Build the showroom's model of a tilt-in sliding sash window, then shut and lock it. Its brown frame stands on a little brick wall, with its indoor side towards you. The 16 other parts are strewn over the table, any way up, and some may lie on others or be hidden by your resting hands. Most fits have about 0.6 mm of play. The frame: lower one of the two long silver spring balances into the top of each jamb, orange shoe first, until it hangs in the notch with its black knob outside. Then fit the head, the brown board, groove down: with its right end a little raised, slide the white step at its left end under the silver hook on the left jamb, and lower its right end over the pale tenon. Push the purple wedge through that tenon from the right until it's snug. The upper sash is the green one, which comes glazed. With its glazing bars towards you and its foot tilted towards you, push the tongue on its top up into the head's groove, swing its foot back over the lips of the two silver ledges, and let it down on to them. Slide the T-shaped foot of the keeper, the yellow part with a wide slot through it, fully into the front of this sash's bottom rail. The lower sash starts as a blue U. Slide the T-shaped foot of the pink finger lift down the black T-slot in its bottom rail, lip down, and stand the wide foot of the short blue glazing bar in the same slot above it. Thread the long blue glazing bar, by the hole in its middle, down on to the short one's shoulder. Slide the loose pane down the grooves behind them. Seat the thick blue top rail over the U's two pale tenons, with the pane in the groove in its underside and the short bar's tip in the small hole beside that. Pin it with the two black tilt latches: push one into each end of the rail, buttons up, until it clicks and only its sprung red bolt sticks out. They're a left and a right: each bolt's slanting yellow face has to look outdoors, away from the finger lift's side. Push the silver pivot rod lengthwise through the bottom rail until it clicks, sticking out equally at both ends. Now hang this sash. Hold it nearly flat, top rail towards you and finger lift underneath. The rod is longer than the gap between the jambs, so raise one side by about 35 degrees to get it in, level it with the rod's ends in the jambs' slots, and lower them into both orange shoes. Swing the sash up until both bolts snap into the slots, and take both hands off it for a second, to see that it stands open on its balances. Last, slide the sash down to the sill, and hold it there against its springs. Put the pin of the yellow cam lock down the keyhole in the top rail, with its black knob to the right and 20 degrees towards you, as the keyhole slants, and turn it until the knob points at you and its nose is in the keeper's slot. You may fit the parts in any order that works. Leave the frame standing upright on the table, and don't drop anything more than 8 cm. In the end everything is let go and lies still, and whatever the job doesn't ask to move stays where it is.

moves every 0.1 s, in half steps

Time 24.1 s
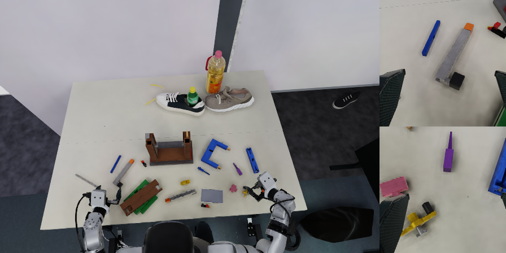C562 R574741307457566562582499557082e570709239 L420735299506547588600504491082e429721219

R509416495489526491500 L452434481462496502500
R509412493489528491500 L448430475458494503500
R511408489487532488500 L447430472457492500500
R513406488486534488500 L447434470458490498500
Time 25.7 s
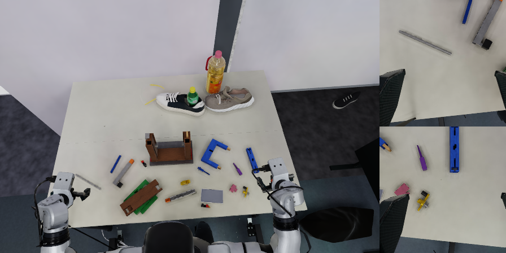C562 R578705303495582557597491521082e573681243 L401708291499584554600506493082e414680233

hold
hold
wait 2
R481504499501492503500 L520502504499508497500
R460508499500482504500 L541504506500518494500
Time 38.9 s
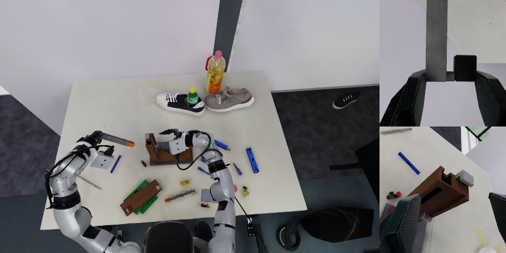C562 R474697334407535511485436576060e533691286 L426669326501565576437560450041e423669259

R495498496 L547496523504526538490
L552492521504526538490
L555492520504526538490
L555494520506524539490
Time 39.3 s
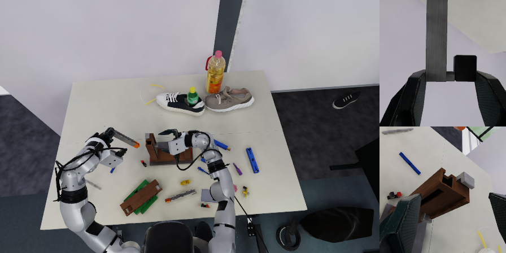C562 R474697333407536511484436575060e532691286 L435667330500562579418546464041e426667262

L555494518506524539490
L561496516506526539490
L561496514506526539490
L562500512506526539490e523480512
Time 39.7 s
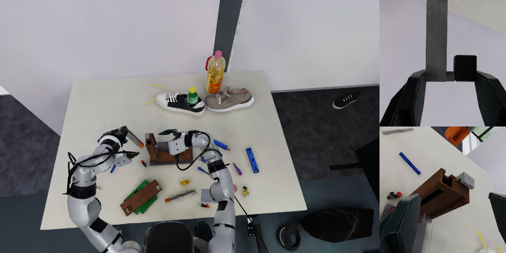C562 R474697333407536511484436575060e532691286 L446665332500558581406527481041e430665265

L562500512508524540490e524480510
L558504511506522539490
L555508509504520534490
L538502507503514525490
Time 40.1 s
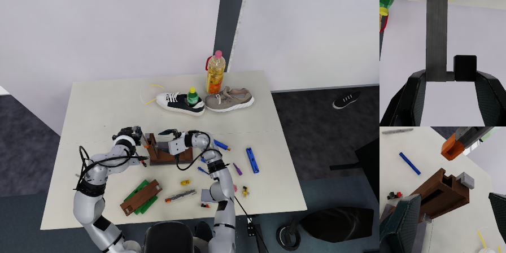C562 R474697333407536511484436575060e532691286 L456665333501555583400508496041e433663267

L526506510503508519490
L520510515505506515490
L514510514504504510490
L507512516501502507490
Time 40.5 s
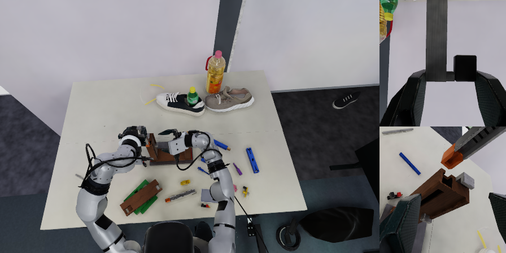C562 R474697333407536511484436575060e532691286 L459666334501554584400501501041e435663268

L504512517
L501514518
L498516516
L498514516
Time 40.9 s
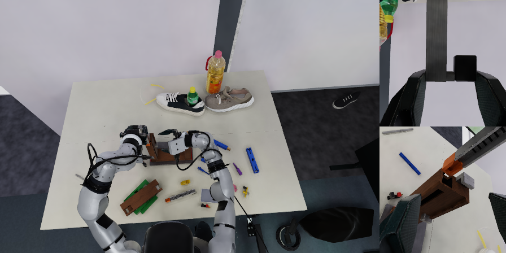C562 R474697333407536511484436575060e532691286 L459668336501554584400500502041e435663269

L500510515
L500506511
L500504506
L500504504
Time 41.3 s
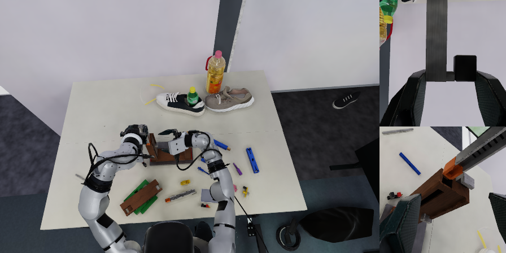C562 R474697333407536511484436575060e532691286 L459669337501554584400500502041e435664269

L500504504
L500504504
L500502504
hold
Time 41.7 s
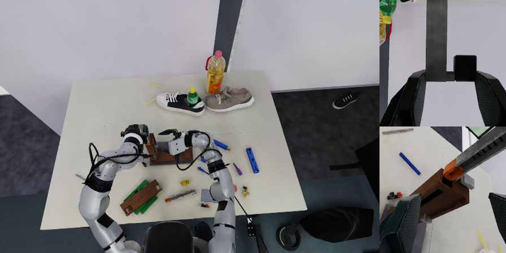C562 R474697333407536511484436575060e532691286 L459669338501554584400499501041e436664270

hold
hold
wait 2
L500498500507494499490
L501498498513490499490
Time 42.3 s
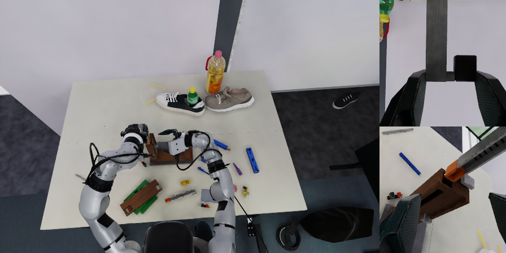C562 R474697333407536511484436575060e532691286 L459670338498552585400499499041e435664270

L501498498511492500490
L503494497504498500490
L501496498
hold
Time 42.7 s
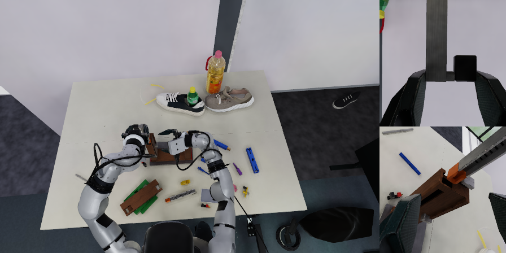C562 R474697333407536511484436575060e532691286 L459670338496550587400499496041e434665270

hold
L503496499
L503496499
hold
hold
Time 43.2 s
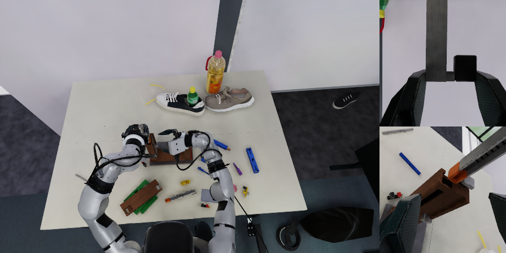C562 R474697333407536511484436575060e532691286 L459669338496549587400499496041e434665270

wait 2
L500502500501498498490
L501504498
L501506498500496500490
L498510499
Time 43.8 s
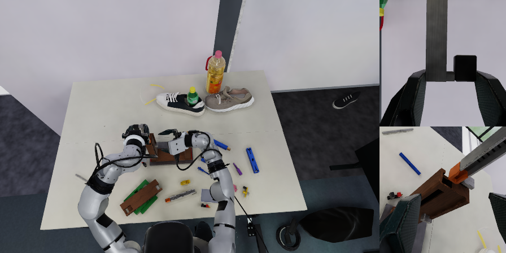C562 R474697333407536511484436575060e532691286 L459669337495549587400499495041e434665270

L498510499
L500510500
L498508499
L497506501
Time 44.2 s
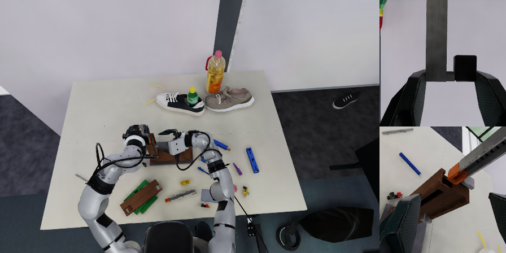C562 R474697333407536511484436575060e532691286 L459669337495549587400499495041e434666270

L497506501
L497506501
L497506501
hold
hold
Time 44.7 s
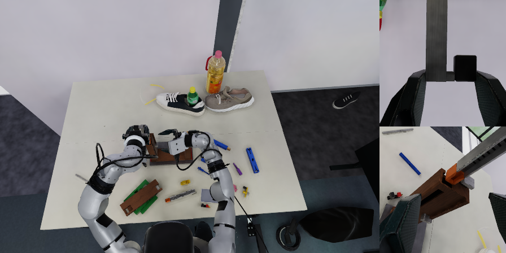C562 R474697333407536511484436575060e532691286 L459670337494549587400499494041e434666270

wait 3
L500502500
hold
L500504500502498501490
hold
L500504500
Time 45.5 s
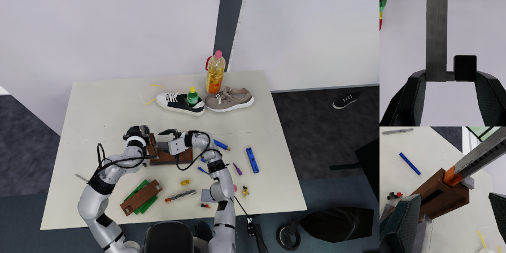C562 R474697333407536511484436575060e532691286 L459671337494549587400499494041e434666270

hold
L498502499
L497502501
L497502501
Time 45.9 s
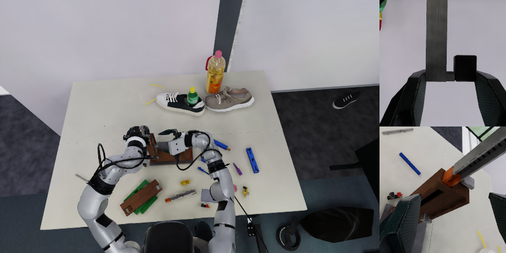C562 R474697333407536511484436575060e532691286 L459672337494549587400499494041e433667270

L499504502
L500506500
hold
hold
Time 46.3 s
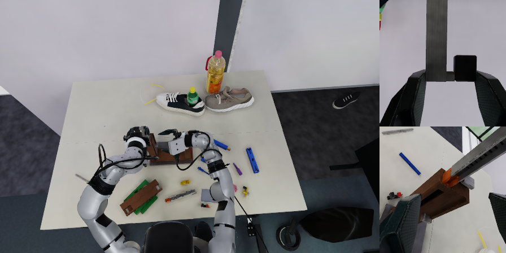C562 R474697333407536511484436575060e532691286 L459673337494549587400499493041e433667270

hold
hold
L497510501
L499522502
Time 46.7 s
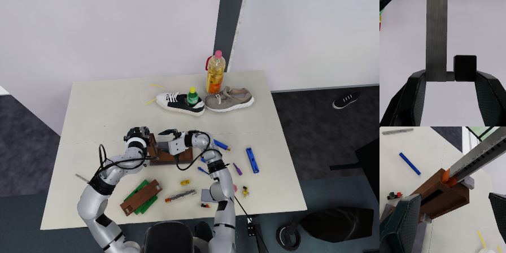C562 R474697333407536511484436575060e532691286 L459673337494549587400499493041e433668270

L499536502
L500546500
L502550501
L502550501
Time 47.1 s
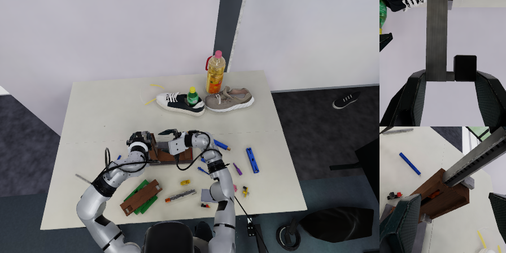C562 R474697333407536511484436575060e532691286 L459683337494550586400499494041e430673270

L499550502
L499550502
L499550502
L502544501
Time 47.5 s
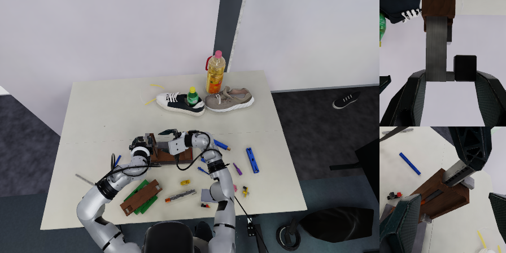C562 R474697333407536511484436575060e532691286 L459694337494550586400499493042e428679269

L500534500
L499524502
L499522502
L499520502
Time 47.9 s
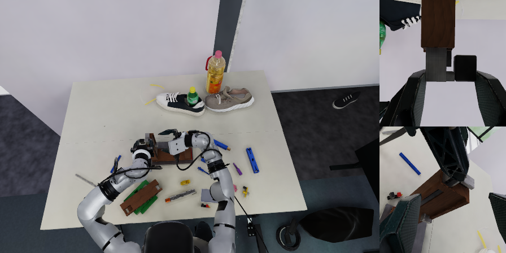C562 R474697333407536511484436575060e532691286 L459699338494550587400499493041e427681269

L500514500
L500512500
L500508500
L500510500
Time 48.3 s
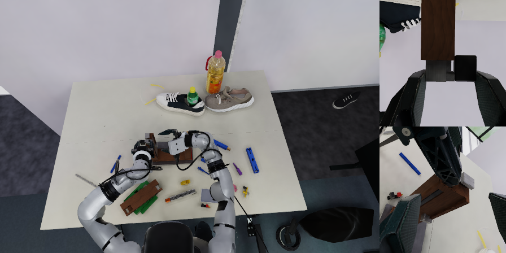C562 R474697333407536511484436575060e532691286 L459701338494549587400499493041e427683269

L499514502
L499512502
L500504500
hold
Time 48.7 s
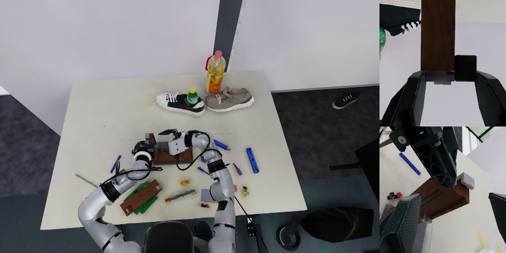C562 R474697333407536511484436575060e532691286 L459703338494549587400499493041e427684269

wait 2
L500498500500500500518
L500498500500500500518
L500500500500500500515
hold
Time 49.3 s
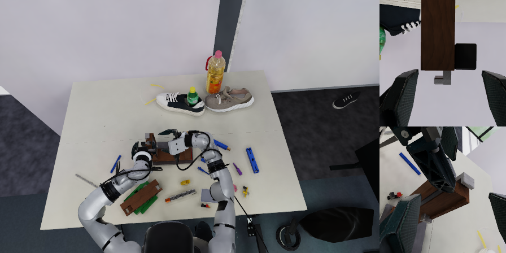C562 R474697333407536511484436575060e532691286 L459703338494549587400499493058e426684269

hold
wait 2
L502490486
L501482470
L506478459
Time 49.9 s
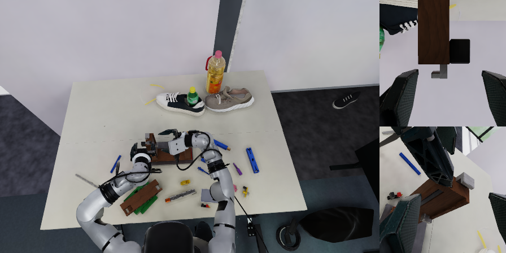C562 R474697333407536511484436575060e532691286 L458702335493549587400498493058e425683267

L509476456
L519494463496510500486
L526514467490518504486
L532530468483528510492
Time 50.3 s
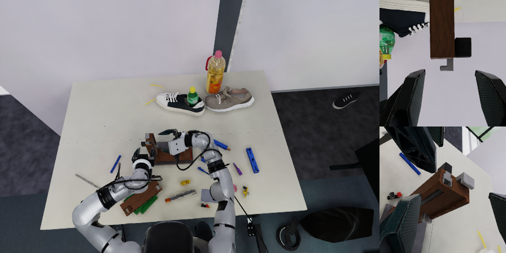C562 R474697333407536511484436575060e532691286 L461701328497551586400496499045e424682265

L536540465478534513500
L538546464475536514500
L538548464475536514500
L537548461477536514500
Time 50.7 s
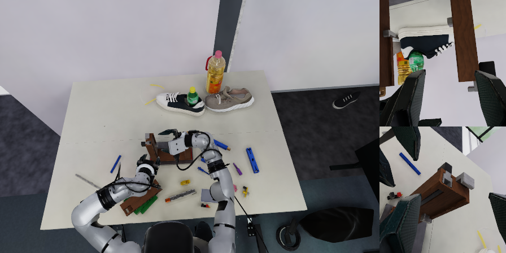C562 R474697333407536511484436575060e532691286 L467708323510562578403488521045e424681265

L538550459475536514500
L538548459474536516500
L538548459474536516500
L535548462474536516500
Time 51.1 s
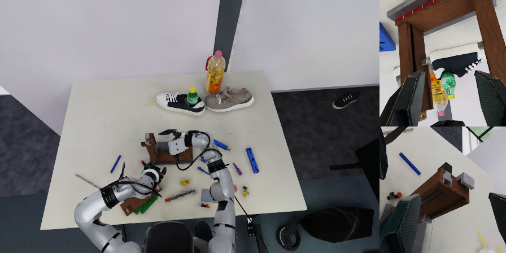C562 R474697333407536511484436575060e532691286 L474716316520573566412484544045e426681267

L533550461475534514500
L533548461477534514500
L530546463478534517500
L529546464478534517500
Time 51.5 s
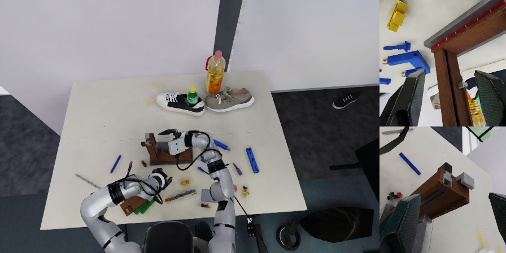C562 R474697333407536511484436575060e532691286 L481724309526583550425485564045e430682271

L529546464478534517500
L528546464478534517500
L528544464478534517500
L527544466478534517500
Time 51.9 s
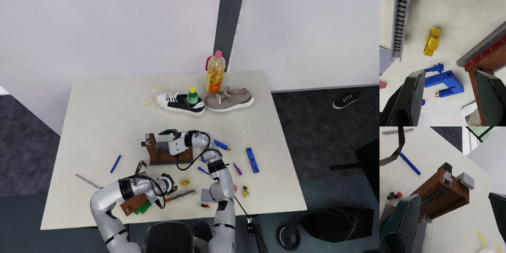C562 R474697333407536511484436575060e532691286 L488731303528591532443488581045e436683276

L524542467479532515500
L513528479487520512500
L509524482489516511500
L512524481487518510500
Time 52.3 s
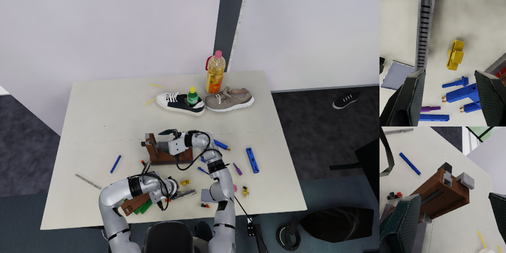C562 R474697333407536511484436575060e532691286 L492737298526595520456493590045e441685279

L515524480487518510500
L508520486490514509500
L504516489493510508500
L504514491493510506500
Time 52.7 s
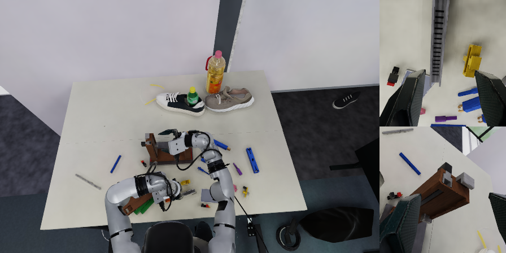C562 R474697333407536511484436575060e532691286 L494740296523596513464496593045e446686281

L506514490493510506500
L506514490493510506500
L504514489493508506500e516486504
L501512492496506505500e512482503
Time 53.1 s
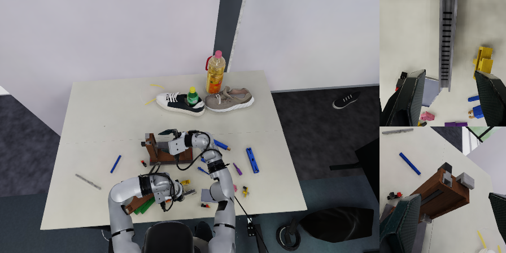C562 R474697333407536511484436575060e532691286 L495741294521597509470498595045e448686281

L500508494
L500508494
L500502496
hold
